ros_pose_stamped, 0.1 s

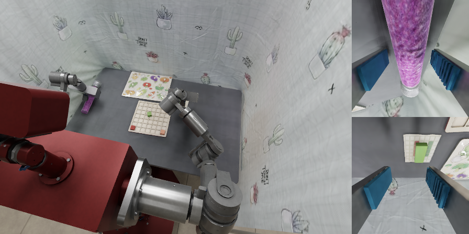R 558 -186 117, 58 -1 -82, 0 100 -1, 49. L 502 398 32, 34 27 -90, -6 96 26, 60. Camera -36 -268 910, 49 11 -86, 22 -97 0
right_pose: {position: {x: 0.5576, y: -0.1858, z: 0.1173}, orientation: {x: 0.000, y: 0.953, z: -0.003, w: 0.304}}
right_gripper: {position: 0.0488}
left_pose: {position: {x: 0.5024, y: 0.3982, z: 0.0322}, orientation: {x: -0.004, y: 0.975, z: 0.136, w: 0.176}}
left_gripper: {position: 0.0599}

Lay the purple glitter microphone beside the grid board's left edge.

right_pose: {position: {x: 0.5577, y: -0.1859, z: 0.1176}, orientation: {x: 0.000, y: 0.953, z: -0.003, w: 0.304}}
right_gripper: {position: 0.0486}
left_pose: {position: {x: 0.5023, y: 0.3983, z: 0.0302}, orientation: {x: -0.004, y: 0.975, z: 0.136, w: 0.176}}
left_gripper: {position: 0.0277}
